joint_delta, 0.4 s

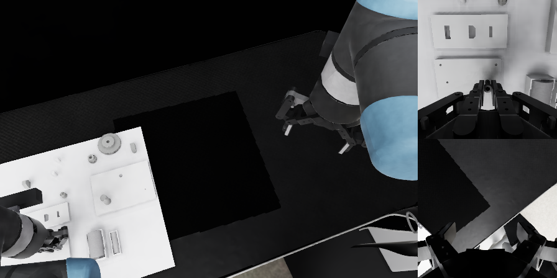R joints -204 -117 117 -89 -90 17, 323 -247 301, -3 0 -100, -66 -76 1, 85. L joints -193 -92 142 -140 -90 -12, 358 303 49, 0 0 -100, -3 -100 0, 11. Camera 159 -1 775, 42 -14 -90, -32 -95 0

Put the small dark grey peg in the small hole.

L500510504487500500490
